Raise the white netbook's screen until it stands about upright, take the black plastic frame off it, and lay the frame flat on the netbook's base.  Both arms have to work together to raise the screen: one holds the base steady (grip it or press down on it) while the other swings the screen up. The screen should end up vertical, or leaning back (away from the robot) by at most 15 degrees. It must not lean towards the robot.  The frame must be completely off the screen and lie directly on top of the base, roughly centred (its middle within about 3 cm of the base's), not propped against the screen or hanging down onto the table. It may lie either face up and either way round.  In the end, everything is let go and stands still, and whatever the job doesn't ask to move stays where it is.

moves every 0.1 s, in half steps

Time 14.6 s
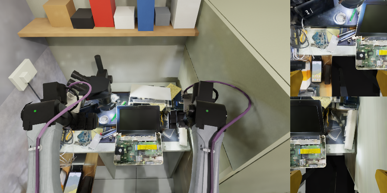C548 R546631336502588548600498499093 L441631333501590544600498502093

R482510517498516506500 L510510503502502501460
R465518535496530513500 L519520506506506500460
R449530555494542517500 L532534511513508500463
R450534568494552519500 L546530515521512500482
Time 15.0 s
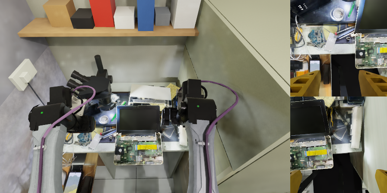C548 R539634340501590543600503491093 L444638333503591541600497499041

R469522555498546514500 L537510516523508501491
R471518556502548513500 L536510524527506500500
R466514560505548512500 L538522531530508499500
R462510557507542511500 L538528525525508500500
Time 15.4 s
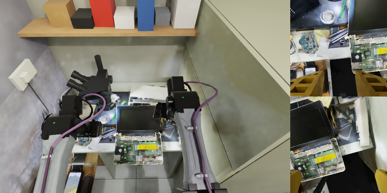C548 R533641346503593537595508471093 L451645334506588547600498491036

R460514565505542512500 L541528528528508499500
R460512565506546513500 L545528536534508499500
R461508563506542513500 L542528533532508498500
R459514562506544513500 L541530535532508498500
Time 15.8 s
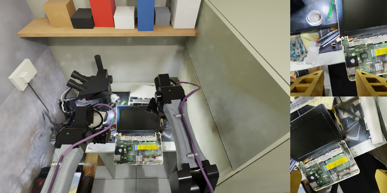C548 R526646354504594534588512454093 L458655335511585552599498484036

R458518564506544513500 L541528541535508497500
R459516560506542513500 L540528538534508499500
R457522562505542512500 L540532538535508497500
R457524562504544514500 L541530541537508497500
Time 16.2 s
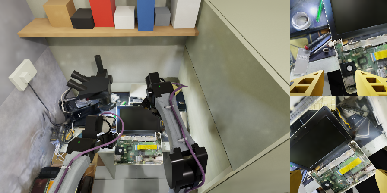C548 R519651362505595531577516439093 L464667337514581557597499477036

R461522557505542512500 L536524537535508497500
R459528556502544513500 L536524539535508495500
R457532555502546513500 L537526541538506493500
R464524547503540511500 L532518538533506494500
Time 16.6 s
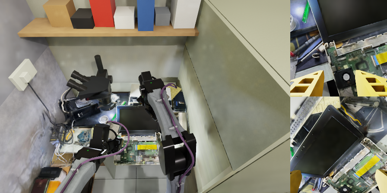C548 R513658369504596528563519425093 L469678338518576563596501471036

R462534545500542513500 L532524538531506495500
R461538548499548515500 L531528542531506495500
R458544552499552516500 L532540536527506496500
R457548547496552518500 L527532532525506495500
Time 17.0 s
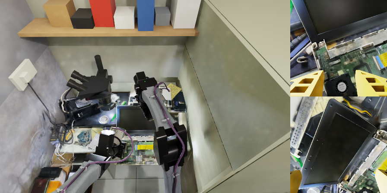C548 R507665375504597525544521413093 L473689340521572566594503467036

R467536531498540514500 L520504534525502494500
R471528524499538515500 L518488535525502494500
R472522520499534515500 L517488531523502495500
R470522522499532515500 L516496522518502497500
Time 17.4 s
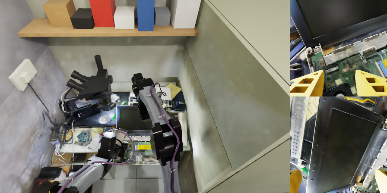C548 R505670379503597523525522406093 L475692342523568570594503466036

R470524520498526512500 L512498514513500498500
R474524515496524511500 L510492514511500497500
R475520511496522511500 L508490515511500497500
R477516512496520511500 L506494513509500497500
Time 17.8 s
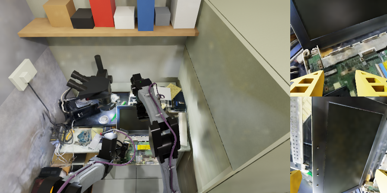C548 R503673380502598522513522403093 L476693343524566571594504465036

R478518510496520511500 L505496510509500499500
R478520510496520511500 L506496508507500498500
R480518508495516509500 L506494508507500498500
R483514507496512507500 L506494508507500498500
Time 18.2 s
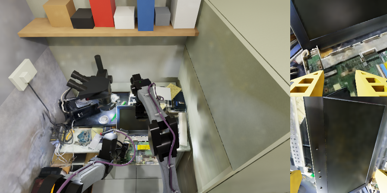C548 R502674382500598521504521402093 L476693343524565572594504465036

R484510505496506505500 L506494506507500498500
R488508498 L504494506507500498500
R488508498 L504494506
R488508498 L506492506
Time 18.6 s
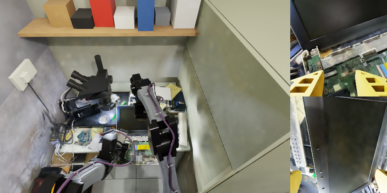C548 R501675382499598522502522402093 L476693343524564573594504465036

R490508499 L504494506
R490508497 L503494503
R493506496
R495504496
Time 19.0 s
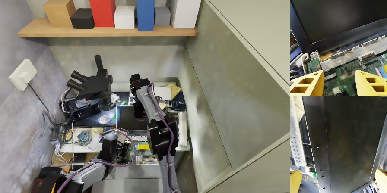C548 R500675383498598521501521402093 L476693344525563574594505465036

R499500496
R502500494
R504500495
R504502495
R503500497
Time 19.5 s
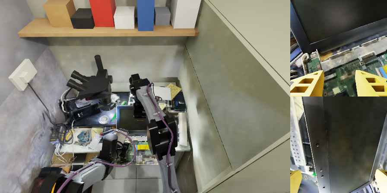C548 R499675383498598521501521402093 L476693344524563574594505465036

R503500497
hold
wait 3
R500516506498500499500 L502508507
R501530511496500499500 L505518512
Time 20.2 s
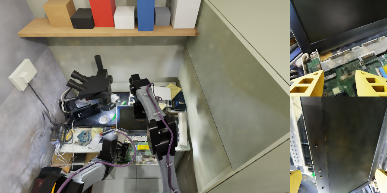C548 R500676382498598520501520402093 L477693344524563574594504465036

R500540513494500500500 L506524515
R500544513492500499500 L508522515
R500532513 L506514515
R501522511 L503512509
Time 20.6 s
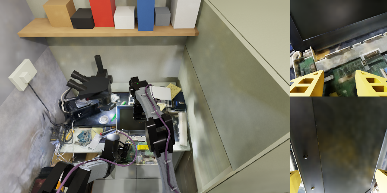C548 R499683383499599515502515401093 L477698345524564573594504465036

R503512503 L501514504
R502510501 L499514502
R504510495 L500516500
R503508490 L499518496
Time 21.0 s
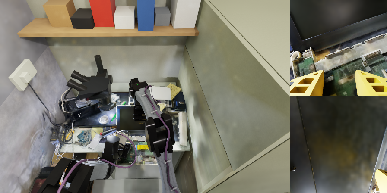C548 R499686382500599513502513401093 L477698346525561575594505465036

R504488489 L500518494
R501464484508500502500 L500520494
R504442470508500502500 L501522492493500502500
R504428455506500502500 L501522492491500501500
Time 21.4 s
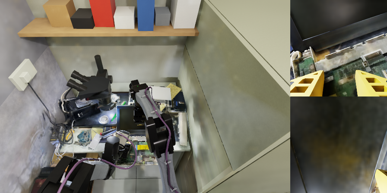C548 R499686381499599514501514401093 L478699346524560576594505466036

R503420440 L499522491491500501500
R503416427 L499522491491500501500
R503418415 L499524491491500501500
R503422406 L499524491491500501500
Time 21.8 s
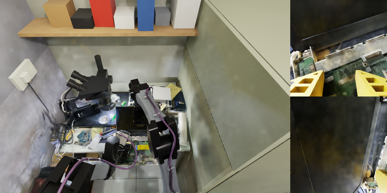C548 R499679375498599516500516401093 L478699346524560576594506466036

R504432403 L499524491491500501500
R505442401 L499524489491500501500
R506450403 L499524489491500501500
R506458403 L499524489491502501500
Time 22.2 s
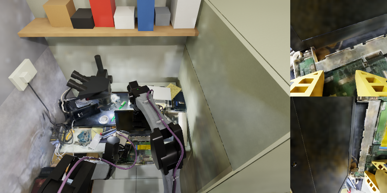C548 R499673364498599516501516401093 L478699346524560576594505466036

R507462414 L499522489491502501500
R507466420 L499522489491502501500
R508472435 L497522489491502503500
R508476444 L497522489491502503500
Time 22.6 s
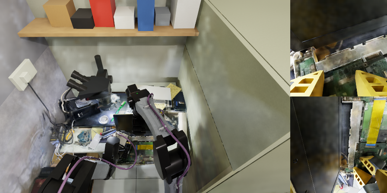C548 R499670357498599516501516401093 L477699346524560576594505467036

R509474467 L497512495491502503500
R509472486 L497500501491502503500
R508456502503500499500 L494486504493496502500
R508442515507502498500 L491470508496492501500
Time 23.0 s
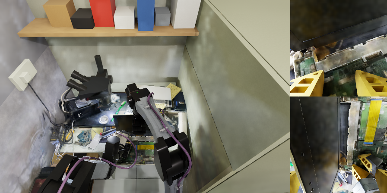C548 R499666357497598517501517402093 L477700346524562575594504467036

R508436521511504499500 L480458515503482497500
R513442519509504497500 L470446526510474495500
R520444509510504495500 L457440543519466494500
R525440502513504494500 L445438552521462492500
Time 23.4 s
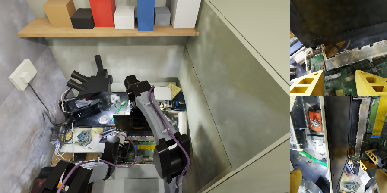C548 R498656360495597523500523403093 L474698346517562577597503476036

R535440495515504492500 L446438556524464491500
R542438493517504493500 L454436558526468492500
R542440493519504494500 L467438555525476494500
R545432491520502496500 L480446548523484495500
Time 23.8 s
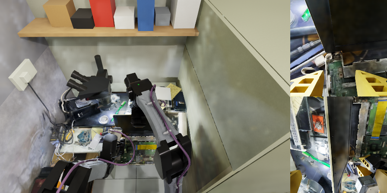C548 R500653359497597525499525403093 L469695349508558581599502489036

R545430490522502497500 L484454543520488496500
R544434489522502497500 L487460540518490497500
R541440490520502496500 L490458539518492497500
R537448489518502495500 L490456537518492497500
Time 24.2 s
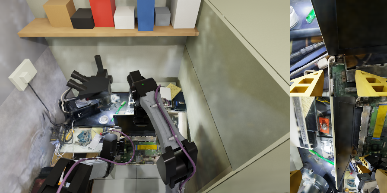C548 R502647358496595531499531405093 L468695350506557582600502492036

R537456491516502495500 L490456537518494497500
R535458490516500495500 L490458537516494497500
R532464492515500494500 L491460539516494497500
R530470493512502495500 L493460542516494497500
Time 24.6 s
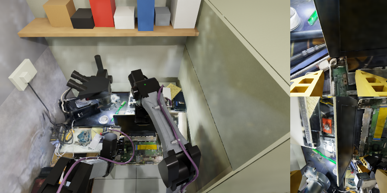C548 R504644358496594534499534406093 L467695351505556582600501493036

R529476495510502495500 L491462539516494497500
R527480496510502495500 L491460535515494499500
R527480496510502495500 L491460533515494499500
R527480496510502495500 L493458534515494499500
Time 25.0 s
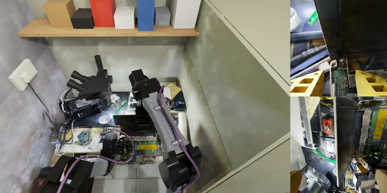C548 R505644357497594534499534406093 L467695352505556583600501494036

R522480497508502496500 L493458534515494499500
R513486498505502497500 L494460532515496499500
R504496499 L494468525513496498500
L495480515509498499500
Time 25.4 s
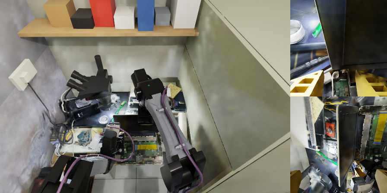C548 R507641357499593537499537407093 L467691356503552586600501495036

L498490506
L499496502
hold
hold
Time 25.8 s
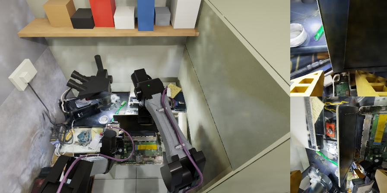C548 R508641357499593537499537407093 L466690356503550586600501496036

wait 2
L499502508
L499502516497500501500
L501504521
L501504521
L502510513496500501500
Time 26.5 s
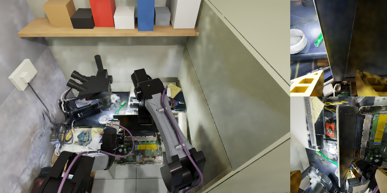C548 R508641357499593537499537407093 L466689360502550587600500497036

L501512511
L504510508
L502508507
L503506505
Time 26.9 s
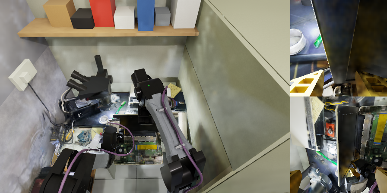C548 R508641357499593537499537407093 L466690361502550586600501497036

L503504505
L501504504497500501495
L501504504497500501495
L501504504497500501490
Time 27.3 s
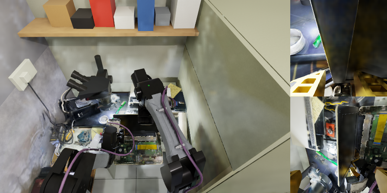C548 R508641357499593537499537407093 L466690361502550586600500497030

L501502504497500501490
L499502502499500502490
L500502500499500502490
L501504498498500499490
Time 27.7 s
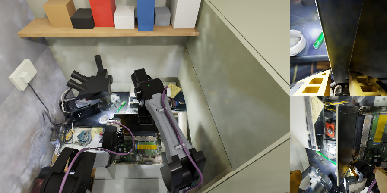C548 R508641357499593537499537407093 L466690362502551586600501498019

L503504499498502499491
L503504499498502499495
L503504499498502499495
L501502496500502500495
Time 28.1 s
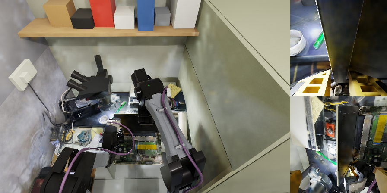C548 R508641357499593537499537407093 L466690362502551586600501498018

L502502492500502500505
L502500488
L501498484
L501494477
L503488472
L501482465
L499480458496500501500
L500476456494500500500
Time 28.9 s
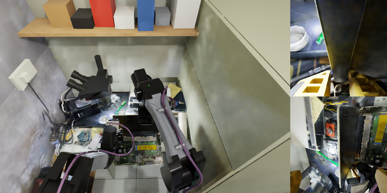C548 R508641357499593537499537407093 L465690359500554584600501499018

L503472459496502501500
L505474464496504499500
L508474469498504499500
L509474473498504499500
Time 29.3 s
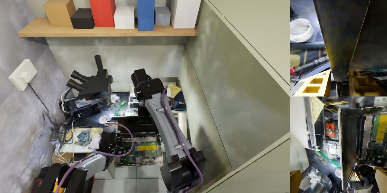C548 R508641357499593537499537407093 L464688355499558581600502500018

L512472477498504499500
L511478474494504498500
L509488478494504500500
L508492482
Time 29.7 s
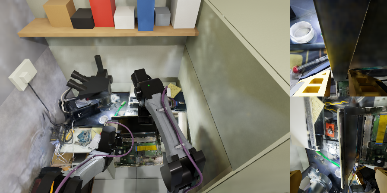C548 R508641357499593537499537407093 L465685353500560580600502499018

L509494484
L508492488
L509488490
L506488494
